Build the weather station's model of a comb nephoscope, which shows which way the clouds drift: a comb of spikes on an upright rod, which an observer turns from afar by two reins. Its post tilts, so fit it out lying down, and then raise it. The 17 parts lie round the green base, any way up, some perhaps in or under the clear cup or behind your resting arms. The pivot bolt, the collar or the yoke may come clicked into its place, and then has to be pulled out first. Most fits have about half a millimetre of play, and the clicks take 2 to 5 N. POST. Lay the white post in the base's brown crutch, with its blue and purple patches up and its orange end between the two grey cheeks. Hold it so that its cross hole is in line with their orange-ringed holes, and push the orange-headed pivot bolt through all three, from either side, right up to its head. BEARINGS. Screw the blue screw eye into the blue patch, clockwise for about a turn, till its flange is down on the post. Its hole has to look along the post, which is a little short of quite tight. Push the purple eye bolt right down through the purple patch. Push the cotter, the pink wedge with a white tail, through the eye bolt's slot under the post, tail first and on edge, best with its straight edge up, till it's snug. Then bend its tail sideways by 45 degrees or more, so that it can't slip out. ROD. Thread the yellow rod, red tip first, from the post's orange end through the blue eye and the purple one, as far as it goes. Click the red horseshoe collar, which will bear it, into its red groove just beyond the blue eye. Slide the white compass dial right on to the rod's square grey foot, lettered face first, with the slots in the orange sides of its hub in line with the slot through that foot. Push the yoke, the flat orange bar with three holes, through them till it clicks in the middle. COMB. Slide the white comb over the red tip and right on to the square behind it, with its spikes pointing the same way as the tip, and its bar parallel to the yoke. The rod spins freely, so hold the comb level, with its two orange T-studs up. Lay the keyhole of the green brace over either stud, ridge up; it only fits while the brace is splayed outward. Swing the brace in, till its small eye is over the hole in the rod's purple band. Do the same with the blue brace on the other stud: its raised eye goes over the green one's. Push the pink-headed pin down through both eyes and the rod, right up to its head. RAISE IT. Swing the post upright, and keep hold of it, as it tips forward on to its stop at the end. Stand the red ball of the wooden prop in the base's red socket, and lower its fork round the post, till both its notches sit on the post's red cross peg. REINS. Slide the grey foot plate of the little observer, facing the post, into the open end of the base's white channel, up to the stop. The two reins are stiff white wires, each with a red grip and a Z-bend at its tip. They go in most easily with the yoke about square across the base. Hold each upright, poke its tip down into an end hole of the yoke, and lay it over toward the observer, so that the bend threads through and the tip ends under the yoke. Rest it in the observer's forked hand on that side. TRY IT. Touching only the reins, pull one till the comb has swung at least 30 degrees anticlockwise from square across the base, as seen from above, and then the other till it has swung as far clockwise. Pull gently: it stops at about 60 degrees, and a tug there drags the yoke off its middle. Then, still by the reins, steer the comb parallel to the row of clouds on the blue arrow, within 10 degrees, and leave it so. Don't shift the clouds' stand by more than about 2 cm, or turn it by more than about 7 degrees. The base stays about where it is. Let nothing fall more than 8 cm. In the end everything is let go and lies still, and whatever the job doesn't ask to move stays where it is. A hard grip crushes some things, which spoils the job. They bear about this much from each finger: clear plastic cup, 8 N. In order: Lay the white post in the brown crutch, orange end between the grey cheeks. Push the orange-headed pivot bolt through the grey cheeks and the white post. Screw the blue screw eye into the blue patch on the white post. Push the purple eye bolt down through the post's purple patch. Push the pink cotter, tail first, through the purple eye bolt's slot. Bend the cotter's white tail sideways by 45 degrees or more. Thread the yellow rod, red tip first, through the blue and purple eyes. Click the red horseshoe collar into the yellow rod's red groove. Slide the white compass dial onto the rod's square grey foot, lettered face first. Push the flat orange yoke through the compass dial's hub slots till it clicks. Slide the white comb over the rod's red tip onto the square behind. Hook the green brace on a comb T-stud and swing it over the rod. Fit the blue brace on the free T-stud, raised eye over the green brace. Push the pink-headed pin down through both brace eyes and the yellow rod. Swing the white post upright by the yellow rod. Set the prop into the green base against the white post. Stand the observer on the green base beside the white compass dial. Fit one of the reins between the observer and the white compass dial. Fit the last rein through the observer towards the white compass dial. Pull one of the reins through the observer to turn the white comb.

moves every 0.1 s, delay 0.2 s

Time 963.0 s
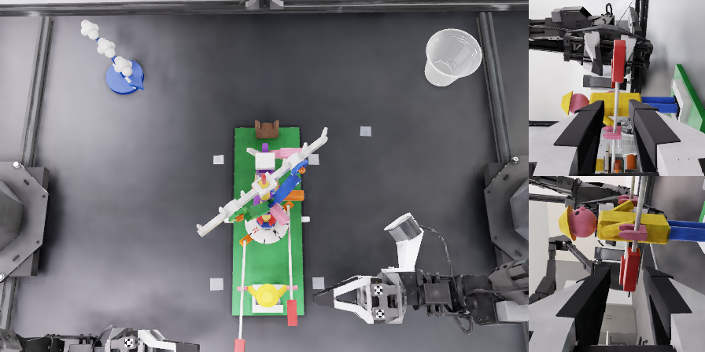C573 R515676253400502498502599511022 L472678241600497502503600499018

R500500489494498502500
R500501490495499501500
R501499493
R501498495
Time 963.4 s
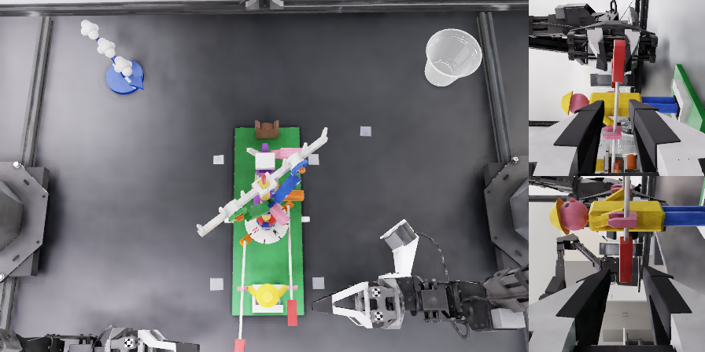C573 R514678251400501497501600503022 L472678241600497502503600499018

R501497496
R501497496
R501496496
R501497496
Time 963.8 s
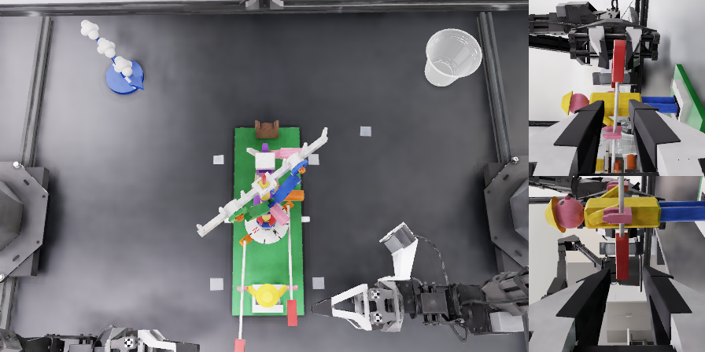C573 R514678250400501498501600501022 L472678241600497502503600499018

R501497497
R500497498
R500497499
R500497500
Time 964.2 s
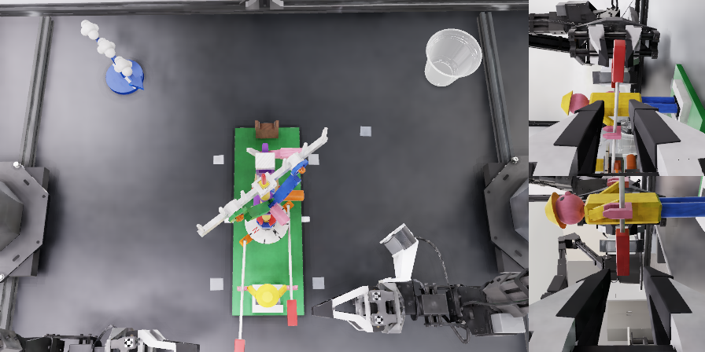C573 R515678249400501497501600501022 L472678241600497502503600499018

R500497500
R500497500
hold
hold
hold
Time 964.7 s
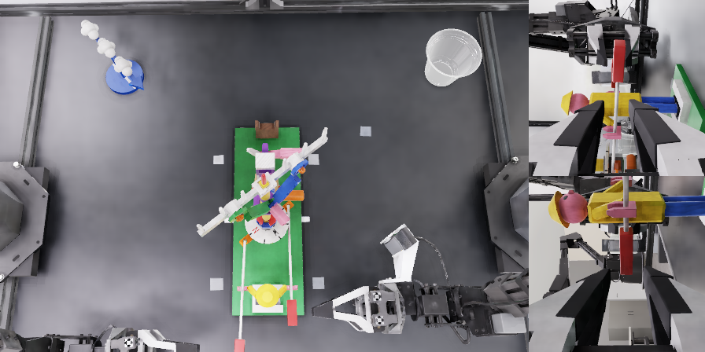C573 R515677249400501497501600501022 L472678241600497502503600499018

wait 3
R492502500501500501500
R486502499501501502500
R485503501
R485504504500502501500
R486504504
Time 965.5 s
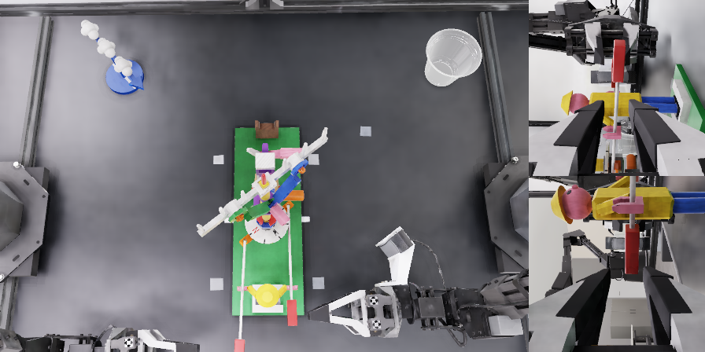C573 R512677248400499496499600501022 L472678241600497502503600499018

R488505503
R489505503
R489504503
R490504503
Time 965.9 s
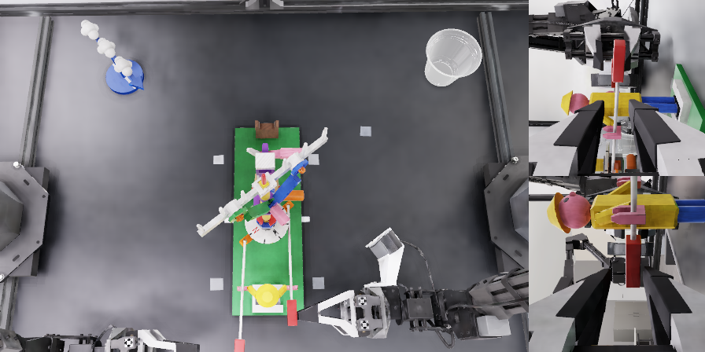C573 R509677248400497497497600501022 L472678241600497502503600499018

R491504504
R492505504
R494504503
R496504504
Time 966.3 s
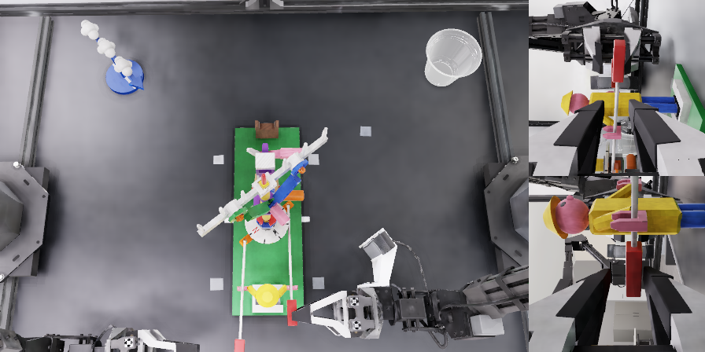C573 R506676248400498497497600501022 L472678241600497502503600499018

R497505503
R497505503
R497505504501501500477
R498503504501501500477
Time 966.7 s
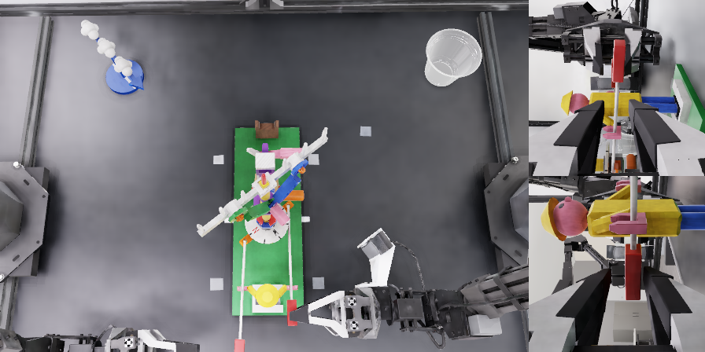C573 R506677248400498497498600501022 L472678241600497502503600499018

R499501502500501500489
R499500501500500501491
R500500500500500500491
R500500501500500500491
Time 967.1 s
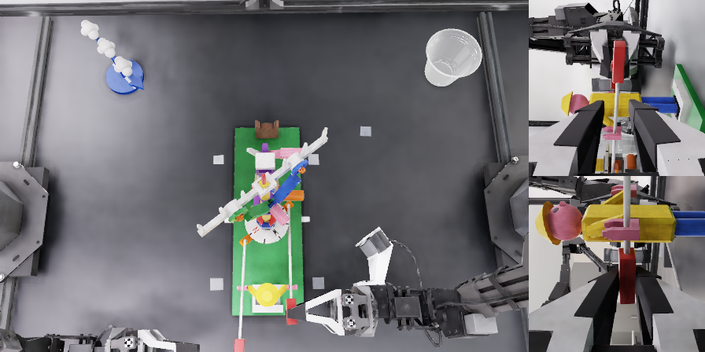C573 R505678248400498498498600502009 L472678241600497502503600499018

hold
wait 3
R501500496499501498491
R502500492499503496491
R500499486499504497491
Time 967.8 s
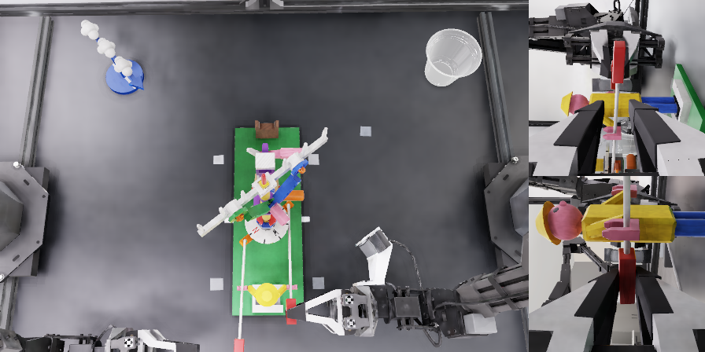C573 R505678249400498498498600502009 L472678241600497502503600499018

R500499483499504498491
R500499480499503499491
R500499477499501500491
R501499475
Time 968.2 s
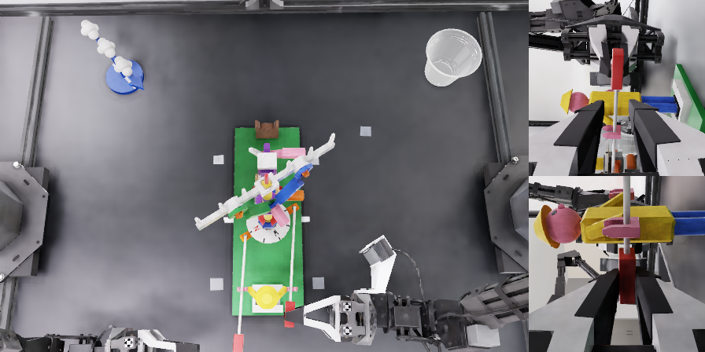C573 R504678247400501505501600502009 L472678241600497502503600499018

R502500477499498500491
R504499478500495500491
R506499479500492500491
R505499482500493501491
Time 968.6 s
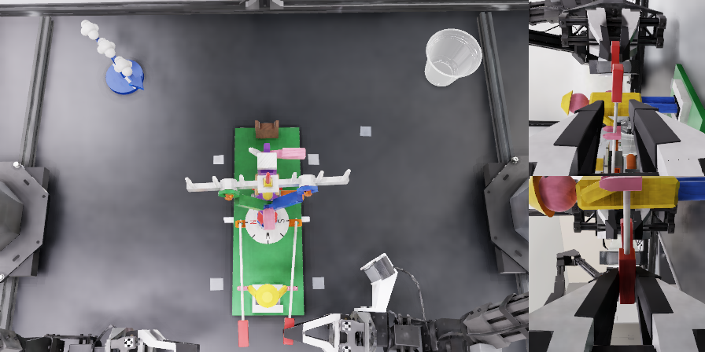C573 R504678241400501506501600501009 L472678241600497502503600499018

R507499484500492501491
R509499487500491500491
R510499489500491500491
R510497490499491500491
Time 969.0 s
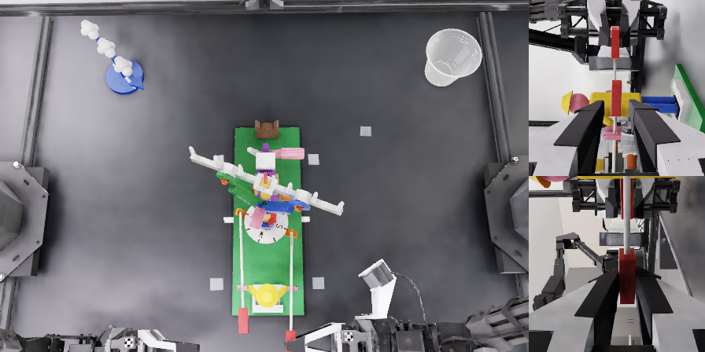C573 R505678237400501499501600501009 L472678241600497502503600499018

R510496492498490501491
R508497494498492501491
R505497496499496500491
R504497497
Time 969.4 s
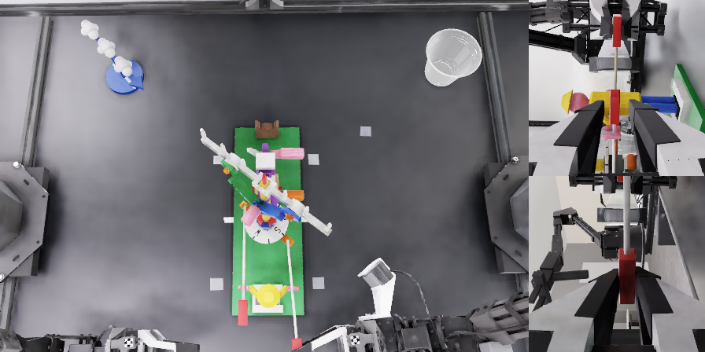C573 R507678235401501489500600502009 L472678241600497502503600499018

R503497497
R503497497
R503497497
R503497497
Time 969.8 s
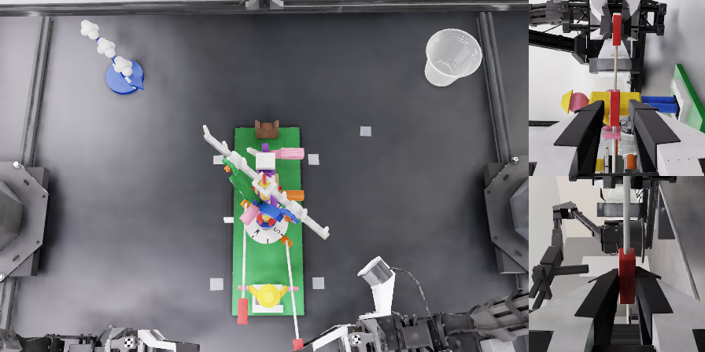C573 R508678234401501487501600502009 L472678241600497502503600499018

R502498498
R502498497
R501498498
R501498498
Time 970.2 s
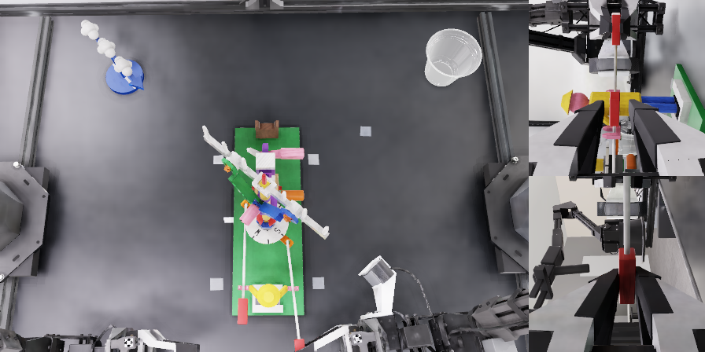C573 R508678234401501487501600501009 L472678241600497502503600499018

hold
hold
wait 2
R501500499500498500491
R503500500500497500491
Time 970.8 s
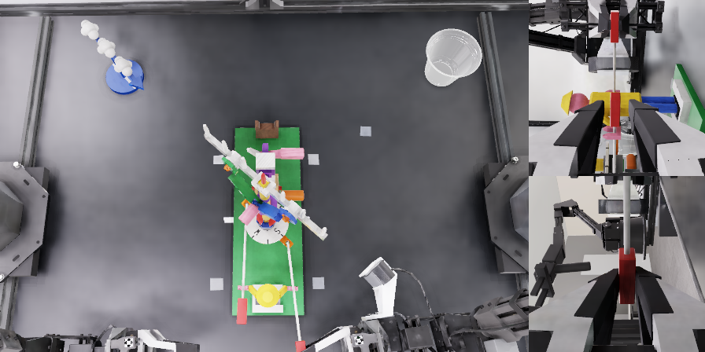C573 R509677234401501487501600501009 L472678241600497502503600499018

R504500500500496500491
R503500501500496500491
hold
hold
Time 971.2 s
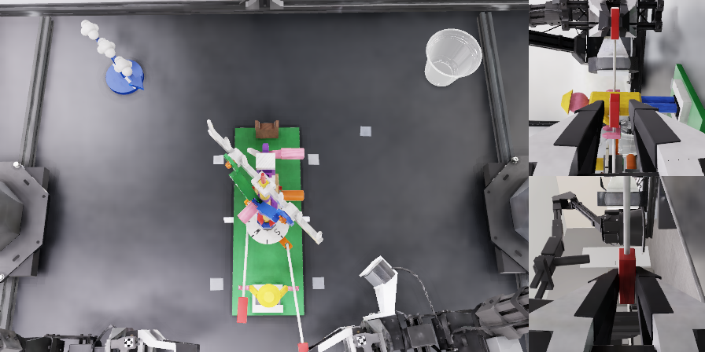C573 R510677233401501483501600501009 L472678241600497502503600499018

hold
hold
R499499502
R499499501500500501514
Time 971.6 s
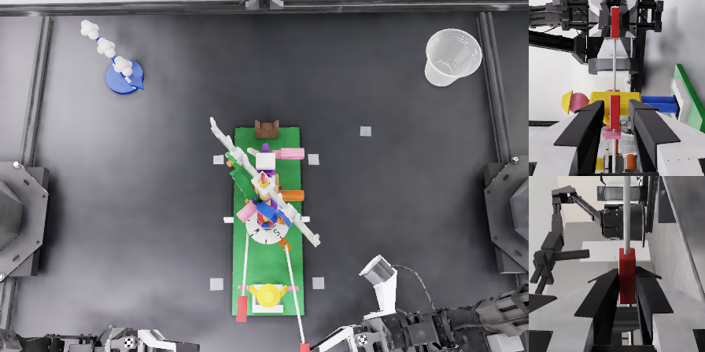C573 R510677233402501481501600501009 L472678241600497502503600499018

hold
R500501501500500500496
R500502501500501499489
R500502501500501499495
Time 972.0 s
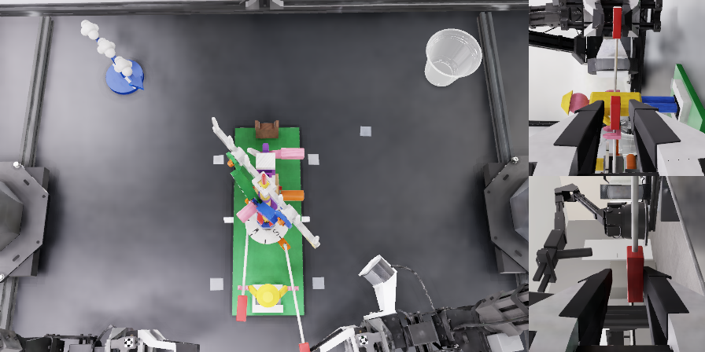C573 R510677233402500480500600501018 L472678241600497502503600499018

hold
hold
hold
R500501500501500500508
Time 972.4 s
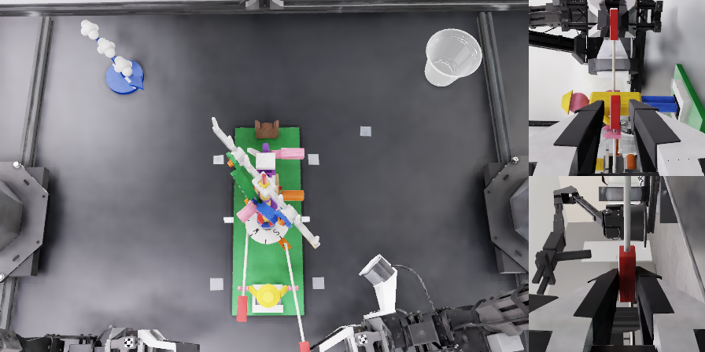C573 R510677233402501481501600501010 L472678241600497502503600499018

R500500500500500500508
R500501500501500500505
hold
hold
hold
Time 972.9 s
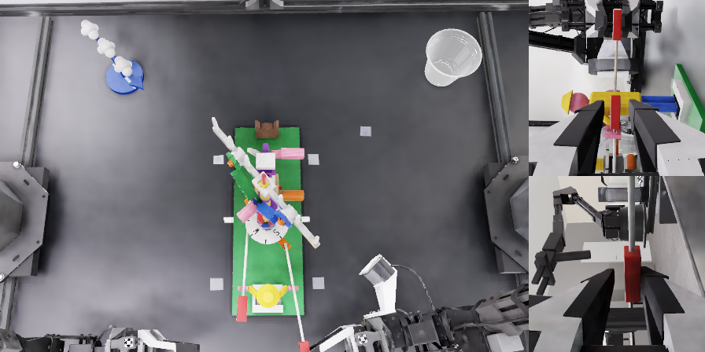C573 R510677233402501481501600501017 L472678241600497502503600499018

R508500500
R516500501500499500500
R523500501
R524497499
R519497500
